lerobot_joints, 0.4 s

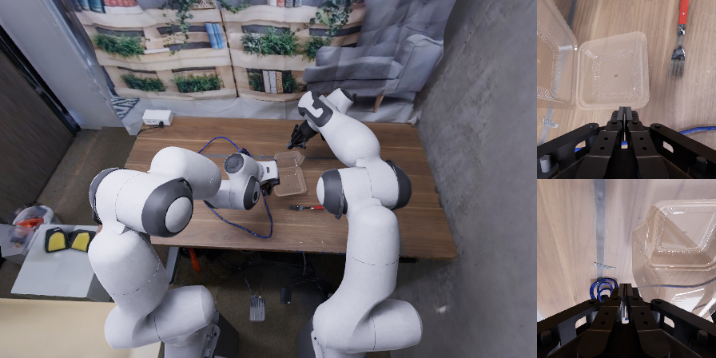R joints 4 41 0 -80 39 115 19, 713 -83 158, -5 57 -82, -99 -16 -5, 1. L joints 16 19 -40 -140 -11 181 30, 532 -5 123, 34 -35 -87, -94 -16 -30, 1. Camera -92 -20 1096, 55 2 -83, 4 -100 -1
{"right_j1.pos": 4.0, "right_j2.pos": 41.5, "right_j3.pos": -0.3, "right_j4.pos": -80.4, "right_j5.pos": 39.2, "right_j6.pos": 115.2, "right_j7.pos": 19.5, "right_grip.pos": 2, "left_j1.pos": 16.0, "left_j2.pos": 18.8, "left_j3.pos": -40.4, "left_j4.pos": -140.0, "left_j5.pos": -11.3, "left_j6.pos": 181.3, "left_j7.pos": 30.1, "left_grip.pos": 1}

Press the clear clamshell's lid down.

{"right_j1.pos": 7.9, "right_j2.pos": 33.8, "right_j3.pos": -2.6, "right_j4.pos": -92.0, "right_j5.pos": 34.7, "right_j6.pos": 121.1, "right_j7.pos": 21.9, "right_grip.pos": 0, "left_j1.pos": 52.1, "left_j2.pos": 18.4, "left_j3.pos": -72.2, "left_j4.pos": -144.8, "left_j5.pos": -19.8, "left_j6.pos": 174.6, "left_j7.pos": 43.0, "left_grip.pos": 1}
